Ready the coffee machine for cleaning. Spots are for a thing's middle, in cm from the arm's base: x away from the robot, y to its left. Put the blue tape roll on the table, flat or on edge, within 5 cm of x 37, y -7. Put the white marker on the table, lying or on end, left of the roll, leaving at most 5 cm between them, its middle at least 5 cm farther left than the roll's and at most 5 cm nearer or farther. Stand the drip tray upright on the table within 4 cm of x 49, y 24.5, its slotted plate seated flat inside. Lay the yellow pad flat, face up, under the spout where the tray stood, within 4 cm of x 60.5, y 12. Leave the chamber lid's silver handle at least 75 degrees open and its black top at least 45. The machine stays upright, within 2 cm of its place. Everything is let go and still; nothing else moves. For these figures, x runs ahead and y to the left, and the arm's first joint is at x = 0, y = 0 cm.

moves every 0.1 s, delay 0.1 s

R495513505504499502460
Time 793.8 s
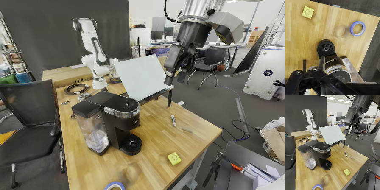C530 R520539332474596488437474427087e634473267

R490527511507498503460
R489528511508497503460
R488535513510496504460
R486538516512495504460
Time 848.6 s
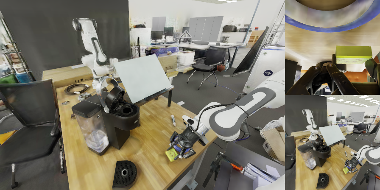C530 R531642339431565467546504411052e659530346

R511491493497499495490
R510493494497499496490
R510493494497499496490
R510493494497499496490
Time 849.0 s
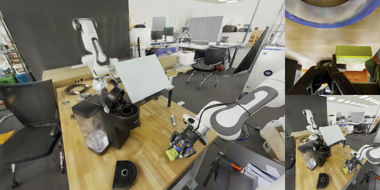C530 R531641339432565467546503411052e660528345

R509494496498499496490
R507495497499499497490
R504498498
hold
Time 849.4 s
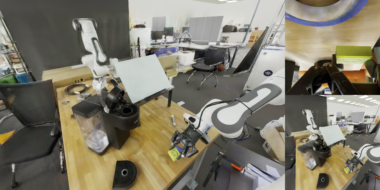C530 R533639338434567465547500412052e660525344

hold
R498501501
R497501501
R497501501
R497501501
R497501501
R497501501
R497501501
R497501501
R497501501
R497501502
R498501502
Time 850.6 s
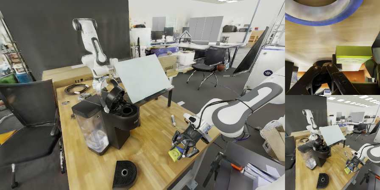C530 R534639338435567465547499412052e660524343

R499501502
hold
hold
hold
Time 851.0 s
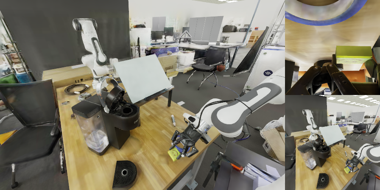C530 R533639338434567465547500412052e660525344

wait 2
R490501505500504500490
R479501511500507500490
R466500518500511500490
R457500522500513500490
R459501521500512500490
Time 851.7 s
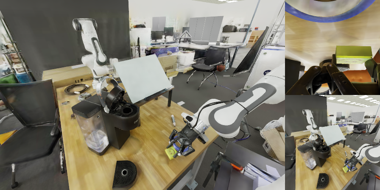C530 R528639341432566469541500409052e655525347

R459501522500512499490
R459501524500513499490
R460501526500514499490
R459501527501515499490
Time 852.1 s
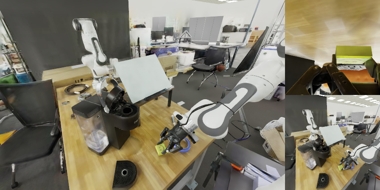C530 R515639346429566476531499405052e641526356

R458501527501515499490
R460500527501514499490
R459502526501514499490
R459503527501515499490
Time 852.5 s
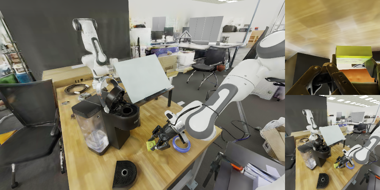C530 R502640352427566486519499402052e625526361

R460505526501515499490
R459509523501513499490
R461511520501512500490
R466512518501510500490
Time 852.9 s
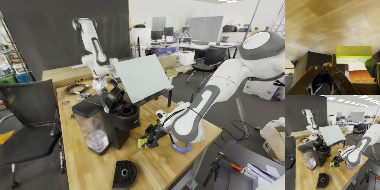C530 R490642358426567495507499400052e610527363

R475510514501508501490
R480511512500506501490
R484510511500505501490
R487510510500504501490
